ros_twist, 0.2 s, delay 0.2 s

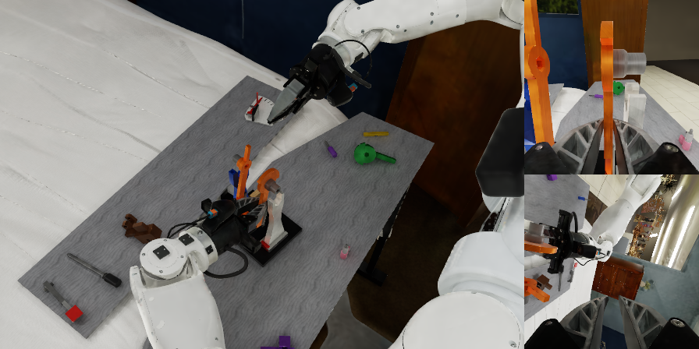R 427 -43 480, 12 96 -26, -26 29 92, 18. L 411 17 284, -17 -96 -21, -98 17 0, 8. Camera 108 450 1038, 36 -52 -78, -82 -57 0

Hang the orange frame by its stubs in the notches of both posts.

right_twist: {linear: {x: 0.000, y: 0.000, z: 0.000}, angular: {x: 0.00, y: 0.00, z: 0.00}}
right_gripper: {position: 0.018}
left_twist: {linear: {x: -0.001, y: 0.000, z: -0.036}, angular: {x: 0.00, y: 0.00, z: 0.00}}
left_gripper: {position: 0.000}
